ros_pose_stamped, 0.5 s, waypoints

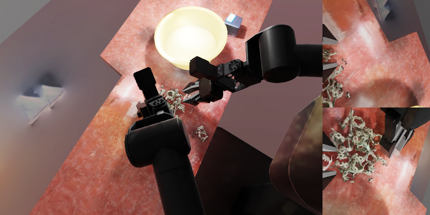R 263 -101 27, 52 32 -79, 52 -85 0, 31. L 361 -3 30, 53 -30 -79, -50 -87 0, 29. Camera 161 208 711, 21 -31 -93, -83 -56 0
right_pose: {position: {x: 0.2627, y: -0.1012, z: 0.0271}, orientation: {x: -0.910, y: -0.258, z: -0.313, w: 0.088}}
right_gripper: {position: 0.0309}
left_pose: {position: {x: 0.3609, y: -0.0025, z: 0.0305}, orientation: {x: 0.915, y: -0.243, z: 0.313, w: 0.082}}
left_gripper: {position: 0.0290}

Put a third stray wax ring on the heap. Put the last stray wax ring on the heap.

right_pose: {position: {x: 0.2252, y: -0.0883, z: 0.0622}, orientation: {x: -0.896, y: -0.304, z: -0.309, w: 0.102}}
right_gripper: {position: 0.0457}
left_pose: {position: {x: 0.3213, y: 0.0400, z: 0.0644}, orientation: {x: 0.912, y: -0.250, z: 0.314, w: 0.085}}
left_gripper: {position: 0.0396}
